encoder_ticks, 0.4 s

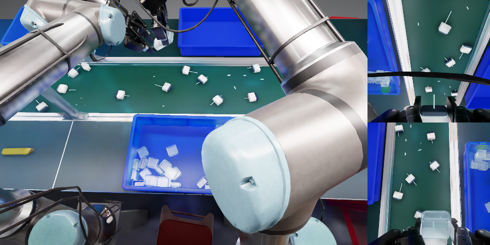R joints 116 -60 50 -76 -99 -63, 568 66 342, 0 -17 -99, -100 0 0, 44. L joints 73 -79 95 -120 -128 68, 569 118 306, 1 -64 -77, 100 1 0, 43. Camera 74 -7 765, 41 2 -91, 2 -100 -1
3373,1365,2615,1184,923,1329,44,2879,1147,3128,688,595,2825,43

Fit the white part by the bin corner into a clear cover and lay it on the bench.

3373,1365,2615,1184,923,1329,3,2873,1146,3122,689,596,2817,3
